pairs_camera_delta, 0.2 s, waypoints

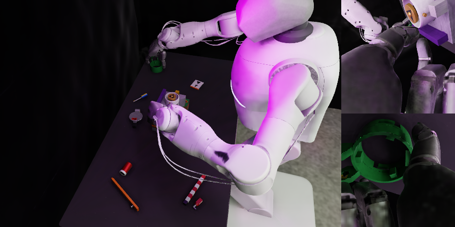R -77 -301 1604, 13 50 85, 87 35 -34, 90, tips -63 -42 201, -62 -149 200, -28 -77 98, -6 -78 91, 12 -85 82. L -15 -35 1131, 40 -14 91, -90 13 41, 5, tips -42 90 191, -42 101 190, -26 79 99, -6 81 93, 13 87 83. Camera 994, 0 -69 -72

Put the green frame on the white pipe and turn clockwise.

R: position x=+1 y=+4 z=+7 rotation rx=+0.1 ry=-0.1 rz=-0.1 grip=+3 thumb thumb_x=+0 thumb_y=+0 thumb_z=+0 index index_x=+0 index_y=+1 index_z=+0 | L: position x=+0 y=+0 z=+0 rotation rx=+0.0 ry=+0.1 rz=+0.1 grip=-1 thumb thumb_x=+0 thumb_y=-1 thumb_z=+0 index index_x=+0 index_y=+0 index_z=+0
